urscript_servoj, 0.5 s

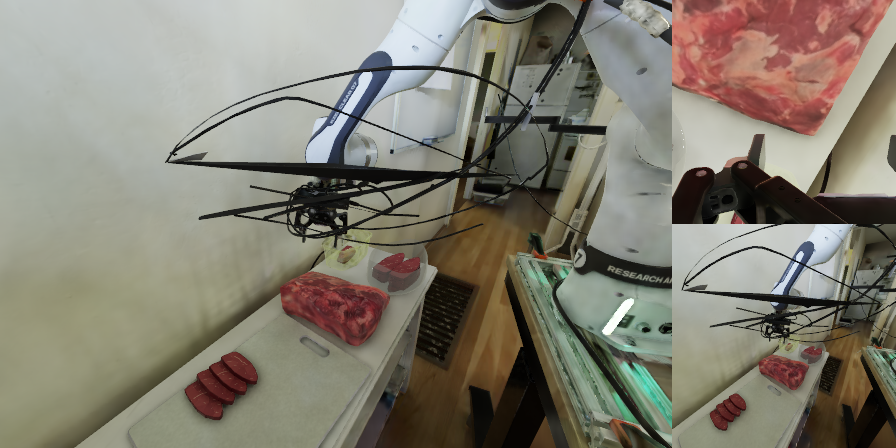R joints 1 36 -8 -113 20 151 53, 614 -71 147, 6 8 -100, 96 25 8, 88. Camera 322 562 523, 33 -85 -41, -93 -36 1
servoj([0.0181, 0.6209, -0.1468, -1.9807, 0.3444, 2.6332, 0.9299])
rq_move(0)

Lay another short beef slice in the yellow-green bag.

servoj([0.0726, 0.6294, 0.0676, -1.9795, 0.2840, 2.7183, 0.6422])
rq_move(1)
